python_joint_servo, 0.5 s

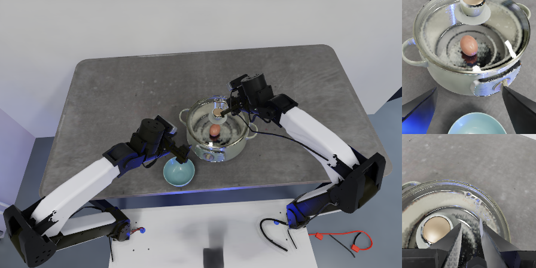R joints 31 80 73 -34 2 0, 361 -106 241, 65 34 -68, 47 -88 1, 18. L joints -45 60 51 -29 0 2, 237 74 207, 53 -55 -65, -72 -69 0, 66. Camera -163 18 908, 52 -1 -86, -6 -100 -2
right.servo_j([0.533, 1.389, 1.274, -0.592, 0.032, 0.008])
right.gripper.move(0.018)
left.servo_j([-0.789, 1.052, 0.887, -0.511, 0.002, 0.041])
left.gripper.move(0.066)

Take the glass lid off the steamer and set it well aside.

right.servo_j([0.608, 1.403, 1.237, -0.592, 0.012, -0.012])
right.gripper.move(0.064)
left.gripper.move(0.065)
